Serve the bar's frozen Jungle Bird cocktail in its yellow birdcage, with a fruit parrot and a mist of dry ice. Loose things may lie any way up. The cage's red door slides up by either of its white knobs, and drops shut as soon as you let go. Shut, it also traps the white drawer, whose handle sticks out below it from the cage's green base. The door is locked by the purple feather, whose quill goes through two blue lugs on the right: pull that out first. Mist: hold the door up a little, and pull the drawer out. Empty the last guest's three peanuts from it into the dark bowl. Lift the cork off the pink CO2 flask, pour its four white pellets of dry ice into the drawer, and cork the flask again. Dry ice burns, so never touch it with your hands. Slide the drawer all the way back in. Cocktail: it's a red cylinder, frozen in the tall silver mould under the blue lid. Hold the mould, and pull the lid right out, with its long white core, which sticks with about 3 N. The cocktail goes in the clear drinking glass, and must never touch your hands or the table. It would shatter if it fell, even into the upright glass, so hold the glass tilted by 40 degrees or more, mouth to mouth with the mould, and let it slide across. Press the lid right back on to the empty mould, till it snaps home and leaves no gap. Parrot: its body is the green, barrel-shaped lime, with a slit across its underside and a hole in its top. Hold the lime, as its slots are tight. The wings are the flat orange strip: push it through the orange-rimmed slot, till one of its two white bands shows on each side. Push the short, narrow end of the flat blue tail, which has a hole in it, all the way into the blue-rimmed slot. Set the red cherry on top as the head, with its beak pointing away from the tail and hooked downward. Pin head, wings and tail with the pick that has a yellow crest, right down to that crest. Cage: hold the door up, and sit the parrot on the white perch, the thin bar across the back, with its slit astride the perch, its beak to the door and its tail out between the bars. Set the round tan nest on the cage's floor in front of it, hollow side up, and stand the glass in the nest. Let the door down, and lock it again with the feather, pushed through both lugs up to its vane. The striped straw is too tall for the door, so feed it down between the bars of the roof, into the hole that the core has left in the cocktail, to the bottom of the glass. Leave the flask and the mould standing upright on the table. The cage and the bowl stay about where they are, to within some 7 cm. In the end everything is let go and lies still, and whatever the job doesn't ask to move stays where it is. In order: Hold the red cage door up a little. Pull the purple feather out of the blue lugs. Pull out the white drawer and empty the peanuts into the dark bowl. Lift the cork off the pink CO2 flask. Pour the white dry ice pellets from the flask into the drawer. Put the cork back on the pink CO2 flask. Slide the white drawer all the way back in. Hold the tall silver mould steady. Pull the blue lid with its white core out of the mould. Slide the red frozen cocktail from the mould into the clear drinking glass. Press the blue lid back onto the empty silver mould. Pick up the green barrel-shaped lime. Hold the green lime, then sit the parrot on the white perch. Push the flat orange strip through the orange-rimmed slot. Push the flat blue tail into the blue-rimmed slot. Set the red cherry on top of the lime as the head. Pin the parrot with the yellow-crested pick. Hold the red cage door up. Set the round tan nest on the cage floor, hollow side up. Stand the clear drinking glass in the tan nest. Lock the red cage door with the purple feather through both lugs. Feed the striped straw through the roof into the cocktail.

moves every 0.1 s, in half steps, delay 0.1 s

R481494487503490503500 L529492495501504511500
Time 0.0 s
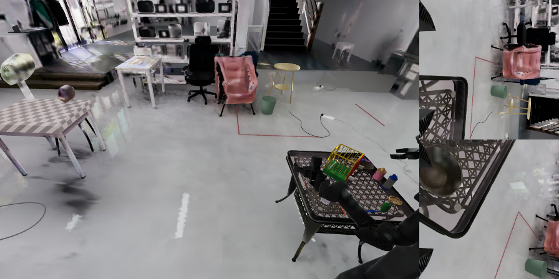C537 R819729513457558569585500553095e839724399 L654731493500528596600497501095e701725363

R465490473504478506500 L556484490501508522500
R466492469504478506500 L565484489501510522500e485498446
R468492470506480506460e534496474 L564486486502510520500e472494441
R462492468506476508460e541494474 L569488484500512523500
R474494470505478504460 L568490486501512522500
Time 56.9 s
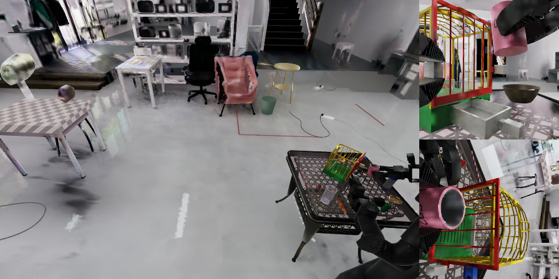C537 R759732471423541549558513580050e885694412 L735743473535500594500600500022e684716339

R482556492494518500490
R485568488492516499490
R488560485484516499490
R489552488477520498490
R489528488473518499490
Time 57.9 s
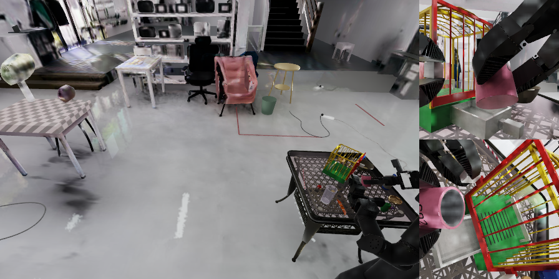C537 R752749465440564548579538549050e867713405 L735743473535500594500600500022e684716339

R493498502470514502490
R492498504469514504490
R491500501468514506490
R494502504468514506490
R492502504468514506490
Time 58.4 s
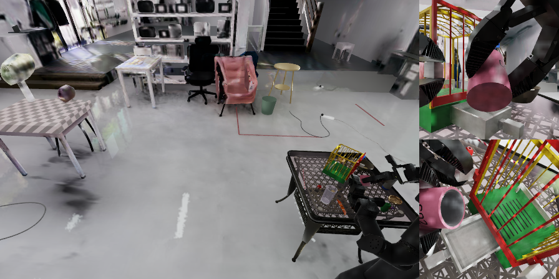C537 R750749464442575531581554522050e858717407 L735743473535500594500600500022e684716339

R493502508468514506490
R492504506470514509490
R495506509470516509490e472512495
R494506506467514510490e472510495
R493504508468514512490
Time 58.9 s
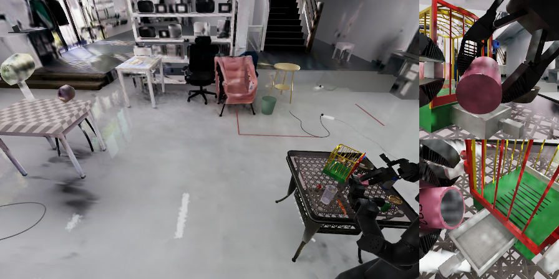C537 R748750464440578517579562497050e852720408 L735743473535500594500600500022e684716339

R496504511469516510490
R497502509469516510490
R497500509470514513490
R498498512469514515490e503496510
R498498512469514515490e509494511
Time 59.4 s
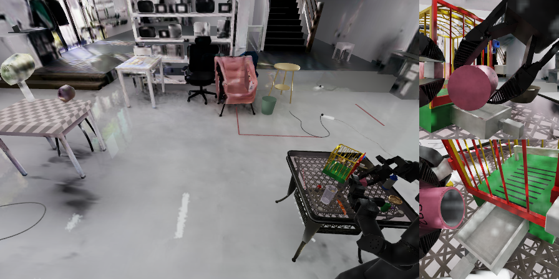C537 R747750466432573503569565468050e847721407 L735743473535500594500600500022e684716339

R500498513472514514490
R501498511471514515490
R500496513471514517490
R500496513471514517490
R500494513471516517490e508498501
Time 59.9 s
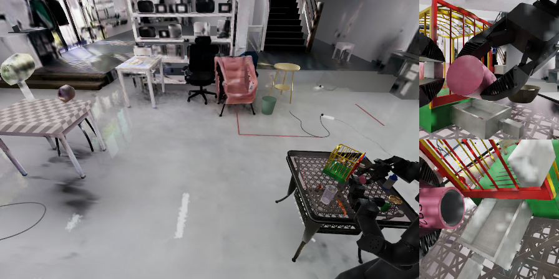C537 R746748469421561493554562443050e847721408 L735743473535500594500600500022e684716339

R502494511473516518490e513496500
R506498508473512516490
R502500505484508509490
R503512499493504502490
R502514494
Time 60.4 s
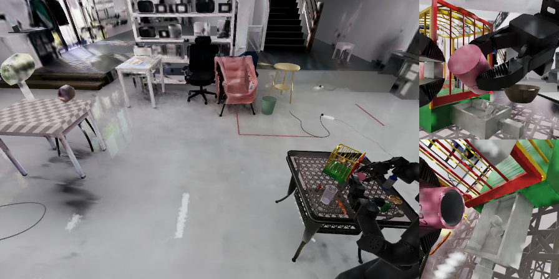C537 R746745472413548491538556427050e847721408 L735743473535500594500600500022e684716339

R503514492
R503516492
R503516492
R503516492
R503516492
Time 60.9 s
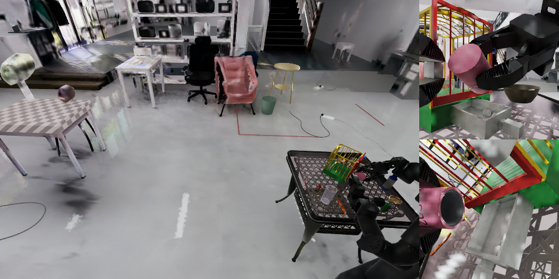C537 R746745472412548491538557427050e847721408 L735743473535500594500600500022e684716339

R503516492
R500514494
R500514494
R503514492
R503514492
R503514492
R503506492
R503496492499498497490
R502486494511494499490
R504474501522492503490
R507472505530488504490
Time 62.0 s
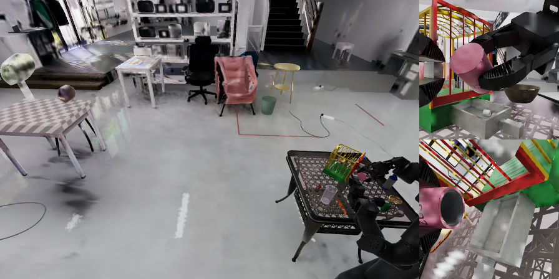C537 R747743471413548491540561431050e849720409 L735743473535500594500600500022e684716339

R510472508535486504490
R511472510537486504490
R511472510539486505490
R515476512537488504490
R519476513537488504490
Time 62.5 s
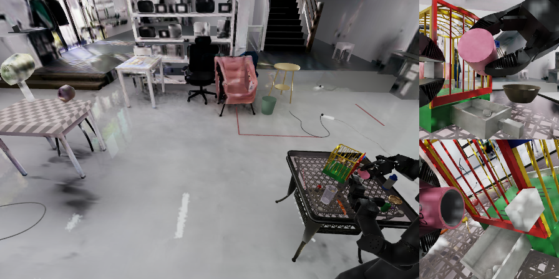C537 R749738472412547496544580460050e854718412 L735743473535500594500600500022e684716339

R525480513537486504490
R530482517537486504490
R535486521537488504490
R537486521537488504490
R543488521537486504490
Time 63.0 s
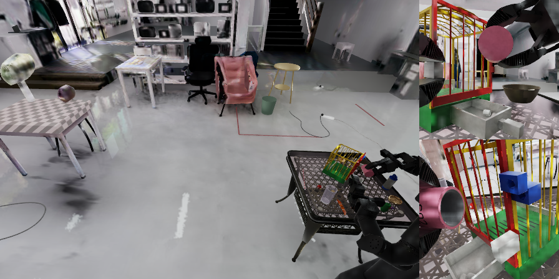C537 R756735475410544499544589491050e858715415 L735743473535500594500600500022e684716339

R549490523537486504490
R550492526537488504490
R550490526536488506490
R548486525536488506490e532480507
R550486528536488506490e550470502
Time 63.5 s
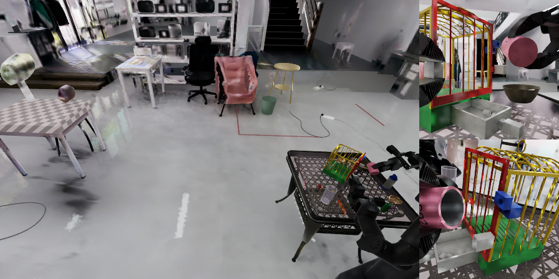C537 R768735480408540501539588526050e861712417 L735743473535500594500600500022e684716339

R550494520537486502490
R546494514535486504490
R548492514537486504490e559460489
R547496512537486502490e557458488
R544504509535484502490
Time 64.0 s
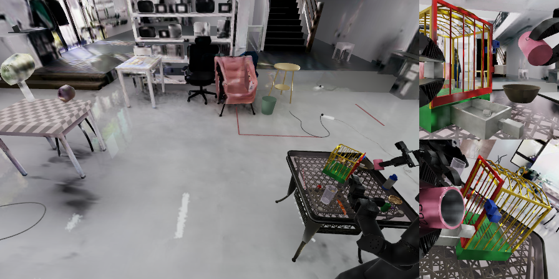C537 R782733486406535503530576558050e874704415 L735743473535500594500600500022e684716339

R542506508533484503490
R539512509533486503490
R535518510535486504490
R530524506535486504490
R525530507533488503490
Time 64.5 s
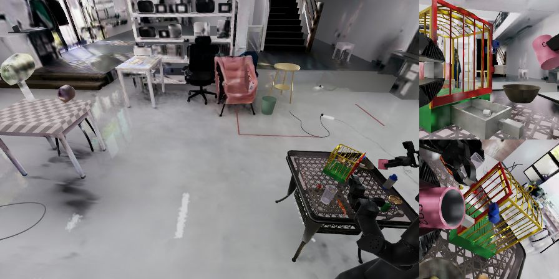C537 R792736490405531501518552583050e881699412 L735743473535500594500600500022e684716339

R520536505533488503490
R514540503534486505490
R510544501534486505490
R508546507535488504490
R506546506534488505490
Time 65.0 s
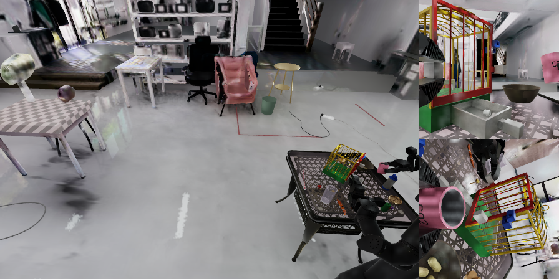C537 R797748491404527498504520598050e875705411 L735743473535500594500600500022e684716339

R506542506532488505490e445534517
R502526507518494502490
R501516511509498503490
R501516509510498501490
R498520506506498502490
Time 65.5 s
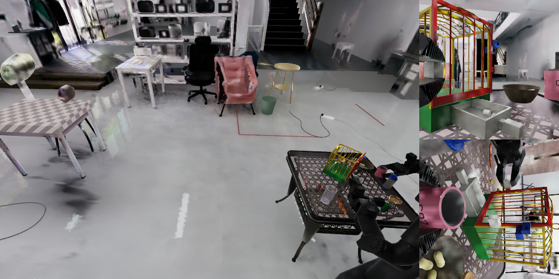C537 R799756491403525497497504600050e867710414 L735743473535500594500600500022e684716339

R499514504506498502490
R498510506
R499502504
R497502503
R497504503
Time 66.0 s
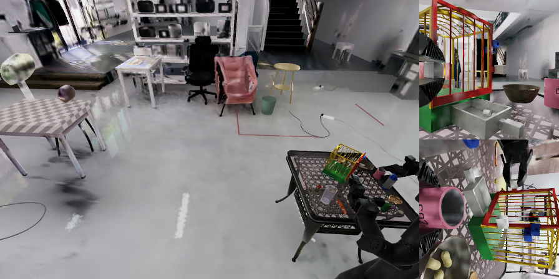C537 R799760491403525497497501600050e863711416 L735743473535500594500600500022e684716339

R497506503
R497506503
R497502503
R497498503502498501528
R497496503502498501528
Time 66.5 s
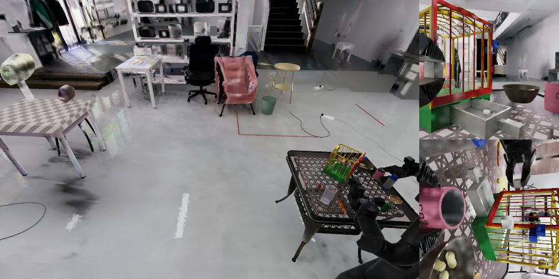C537 R799762491403525496497501600051e861712418 L735743473535500594500600500022e684716339

R495494502502500501525
R495496502502500501511
R497496501
hold
R497496501
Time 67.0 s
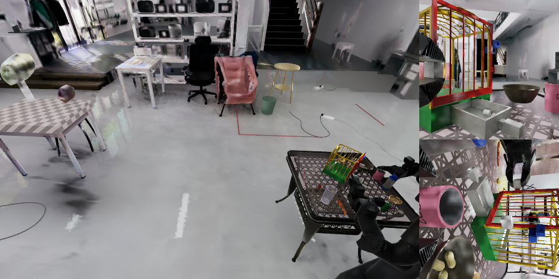C537 R799762491403525496496501600077e862711417 L735743473535500594500600500022e684716339

R499496502
R499496502
R497496501
R497496503
R497496501
R497496501
R497496503
R499496502
R497496501
R497494503
R497494503
R499496502
R499496502
R497496503
R527486503
R554476504501500498500
R539456503499510489500
R506438496498516482500
R472426484497514478491
R453424490496518475491
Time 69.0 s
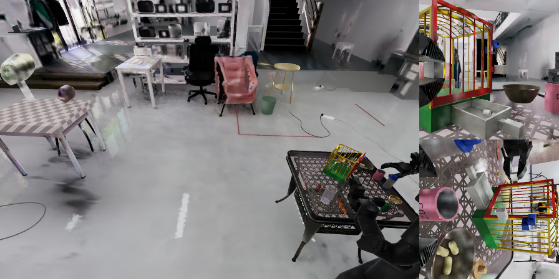C537 R805753492406534505507504600076e874706410 L735743473535500594500600500022e684716339

R441438505496518475469
R438452519496516475473
R456466517499510485481
R457474527500508487494e481510530
R453492543498514482500e465518547
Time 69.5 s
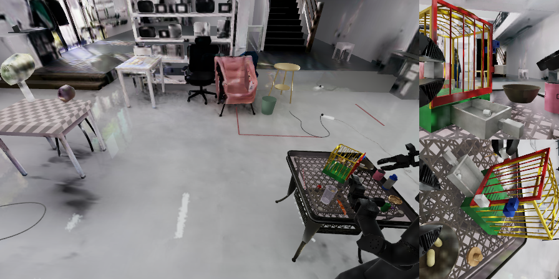C537 R794743496417553517524506597046e882699410 L735743473535500594500600500022e684716339

R443482550499514485500
R448490552498512487500
R449498556500510487500
R453502558499510485500
R465498539499508491500
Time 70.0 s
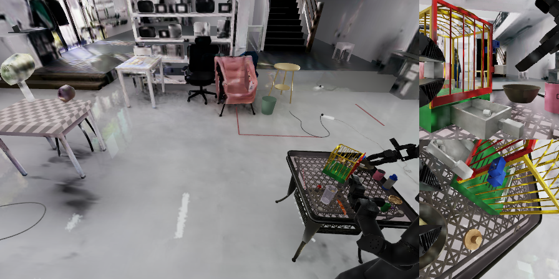C537 R782745510430567526539505592045e869702424 L735743473535500594500600500022e684716339

R467500541500506494500
R467516554499508489500
R459512558499508489500
R471506541500506494500
R476504534499506496500
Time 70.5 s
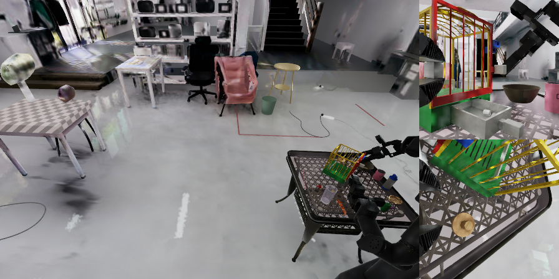C537 R775748521437572529544503590045e858703435 L735743473535500594500600500022e684716339

R479508535500506494500
R477504530500504494500
R483504526
R486500523501502498500
R490500518501502498500
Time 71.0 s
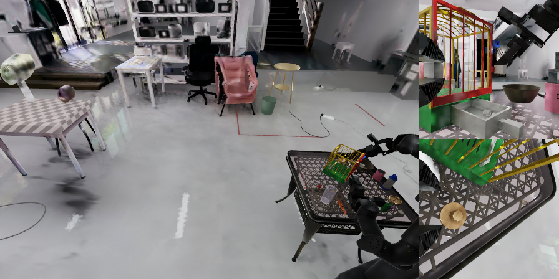C537 R770751528442575531548502587045e849702441 L735743473535500594500600500022e684716339

R491498514501502498500
R492498512
R491498514501502498500
R491498514
R490496511501502498500
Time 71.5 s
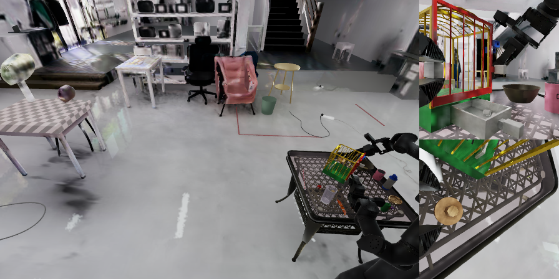C537 R769752531444576531550502587045e846701443 L735743473535500594500600500022e684716339

R493496508
R494492504
R499494504
R499494504
R499494504
R497492503
R497492503
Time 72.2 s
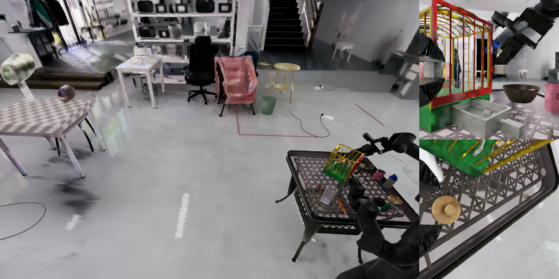C537 R768752532444577531551502586045e843700444 L735743473535500594500600500022e684716339

R497494501
R497496501
R497496501
R499496502
R499496502
R497496501
R497496501
R499496502
R497496501
R497496501
R487512508
R478524516
R478526514
R485518514
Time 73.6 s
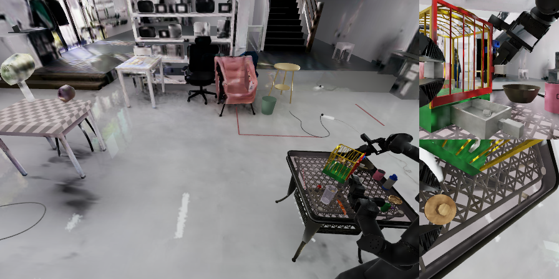C537 R765756534444577532551501586045e840700445 L735743473535500594500600500022e684716339

R486514510
R487512508
R489510507
R494504506
R494502504
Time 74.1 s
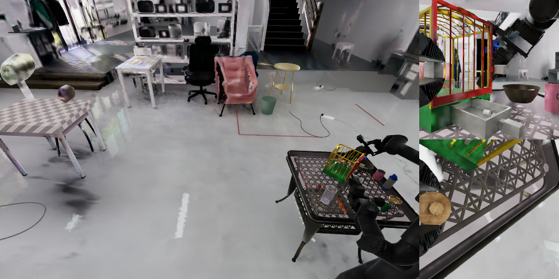C537 R763760536444577532551502586045e837700446 L735743473535500594500600500022e684716339

R492502506
R490504505
R490506505
R494504506
R497498503503500499460
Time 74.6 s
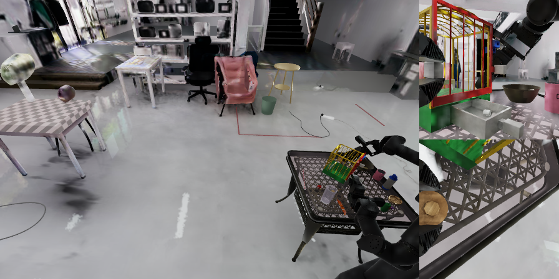C537 R761762537444577532551501586045e835700446 L735743473535500594500600500022e684716339

R497494503503500499460
R496496501502498501466
R498498499500498500482
R500498500500500500482
R502498501500500500482
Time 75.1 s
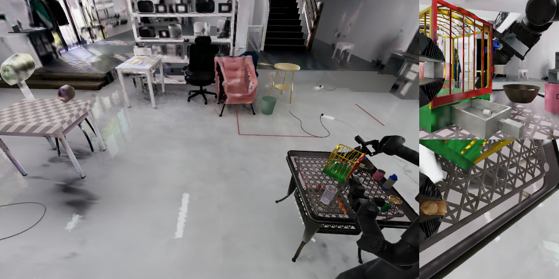C537 R760762537444577532550501586019e835700446 L735743473535500594500600500022e684716339

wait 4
R502478501
R503458499
R517438482
R533428467
R551428450
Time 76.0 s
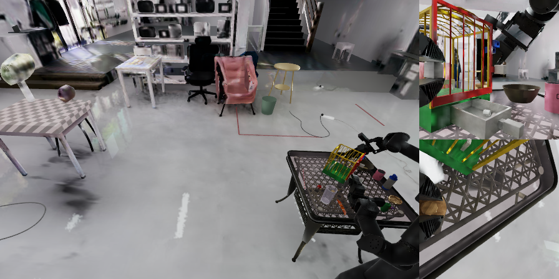C537 R765751533445577532551501586019e841699445 L735743473535500594500600500022e684716339

R555424439
R553440444
R544454452
R542464453
R528474469
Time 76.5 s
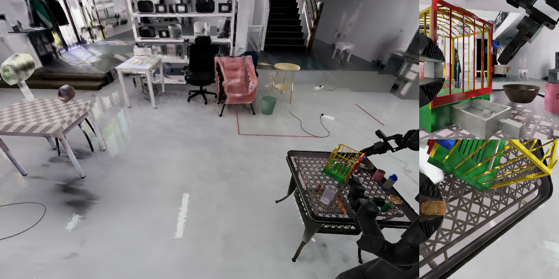C537 R777738521445577532551501586019e856700439 L735743473535500594500600500022e684716339

R529480470
R540480457
R548476453
R531484466
R533492465
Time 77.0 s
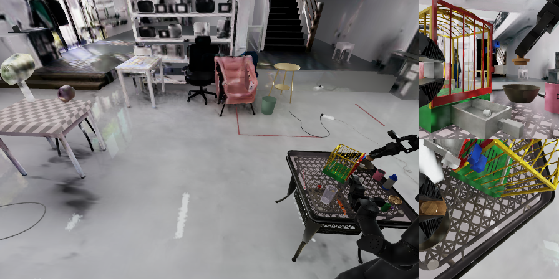C537 R787733511445577532550500586019e866700431 L735743473535500594500600500022e684716339

R544496454
R553496451
R535498466
R533506465
R541510455
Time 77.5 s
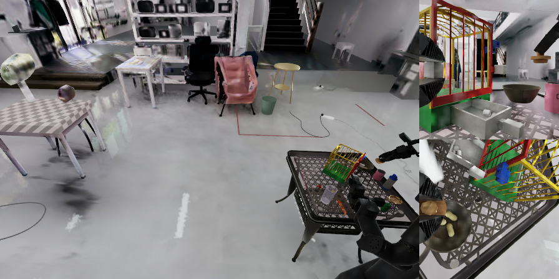C537 R797732501445577532550500586019e875700421 L735743473535500594500600500022e684716339

R549514451
R535510466
R529512470
R526514473e527486459
R526514475e526484462
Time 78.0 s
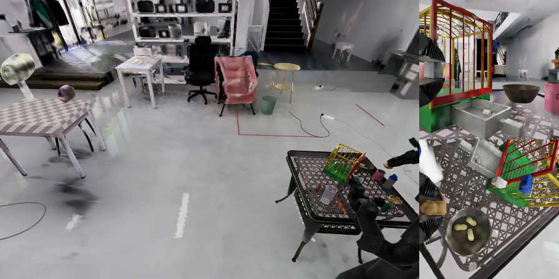C537 R806735491444577532550501586019e882699408 L735743473535500594500600500022e684716339

R522510480
R517508482
R513506487
R510506491
R508504490
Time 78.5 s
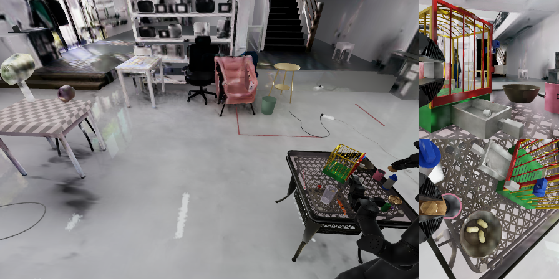C537 R811737487445577532550501586019e886697401 L735743473535500594500600500022e684716339

R508504490
R507504492
R507504492
R504502495
hold
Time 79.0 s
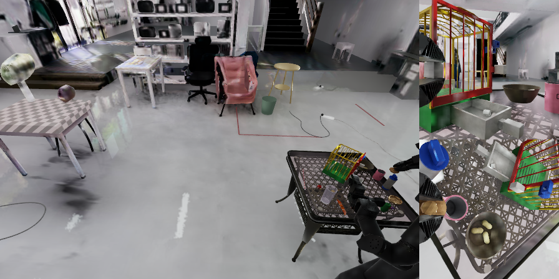C537 R813738485445577532550501586019e887697399 L735743473535500594500600500022e684716339

hold
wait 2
R474502514
R452504528
R461502520
R468504519
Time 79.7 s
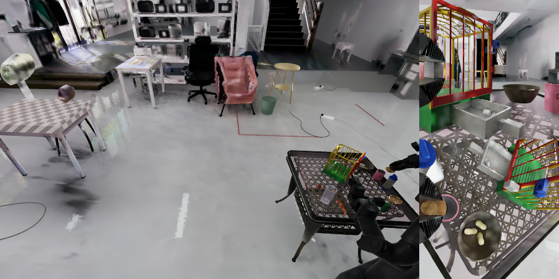C537 R807739488444577532550500586019e884699404 L735743473535500594500600500022e684716339

R466508520
R466506518
R482514511
R492520506
R497522503
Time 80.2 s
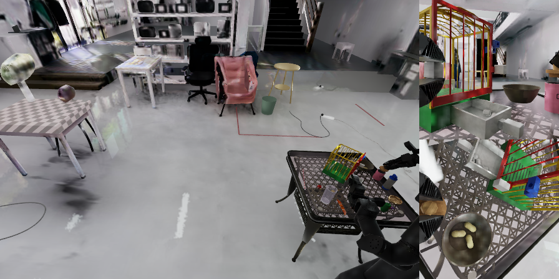C537 R801741492444577532550500586019e880701409 L735743473535500594500600500022e684716339

R497514501
R500512500
R500512500
R501514498
R501514498
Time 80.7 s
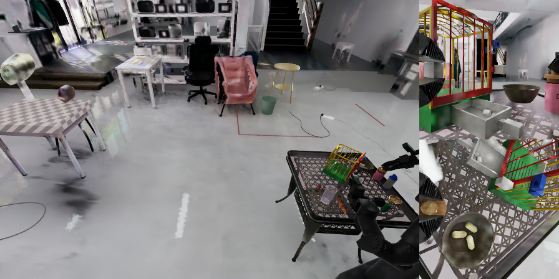C537 R800744492444577532550500586019e880702408 L735743473535500594500600500022e684716339

R501516498
R501514498
R501510498500500500526
R500506500500500500526
R500504500498502499522
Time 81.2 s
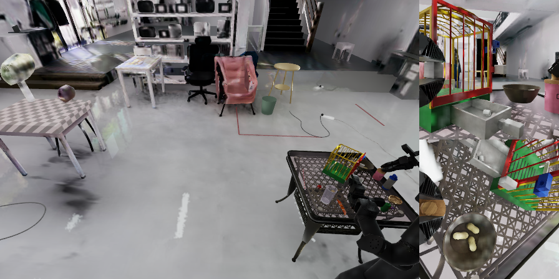C537 R800747492444576532550500587036e880702408 L735743473535500594500600500022e684716339

R500502500498502499509
Re505494504
Re506492502
hold
hold
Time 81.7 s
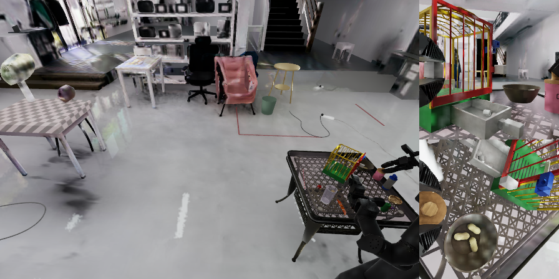C537 R800747492444577532551501586044e881701408 L735743473535500594500600500022e684716339

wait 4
R518476489
R534450480
R520426477507508505500
R496414475511516510500
R465440467511514512500
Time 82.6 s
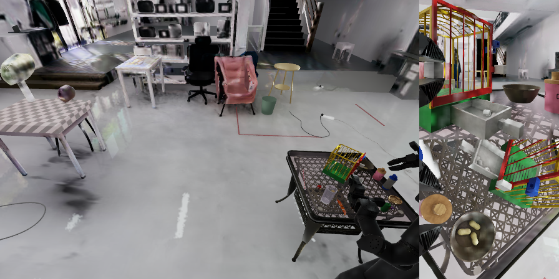C537 R804736488444575536554500584044e881701404 L735743473535500594500600500022e684716339

R449468463511512510500
R443484457507510509500
R441492456506508508500
R439496456504508508500
R438500453504508508500
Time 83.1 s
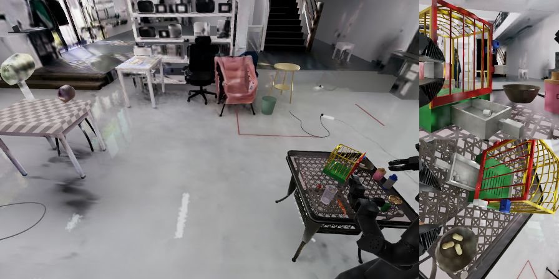C537 R792729479444567548564498577044e869713395 L735743473535500594500600500022e684716339

R454498467504504506500e477514475
R455504463502504505500e484510473
R453506465504508506500
R435506450503506510500
R461506465
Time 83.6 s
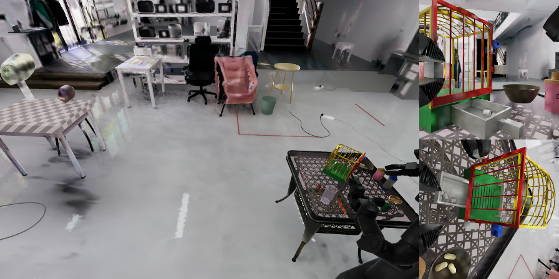C537 R777729470444561557570498571044e862717386 L735743473535500594500600500022e684716339

R470528471501502504500
R472548478505508504500
R471558467499504504500e533478467
R481562474497504503500e535476478
R493572489501506503500
